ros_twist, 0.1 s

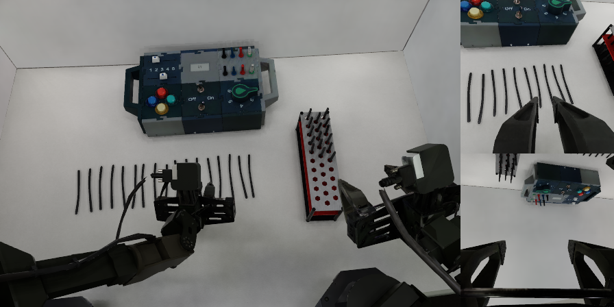R 168 -247 386, 79 22 -57, -23 97 6, 71. L 270 1 156, 75 -22 -63, -18 -98 12, 15. Camera -31 -39 931, 43 -2 -90, -9 -100 -2

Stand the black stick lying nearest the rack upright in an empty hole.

right_twist: {linear: {x: 0.000, y: 0.000, z: 0.000}, angular: {x: 0.00, y: 0.00, z: 0.00}}
right_gripper: {position: 0.071}
left_twist: {linear: {x: -0.043, y: -0.068, z: -0.018}, angular: {x: 0.06, y: 0.00, z: 0.05}}
left_gripper: {position: 0.015}
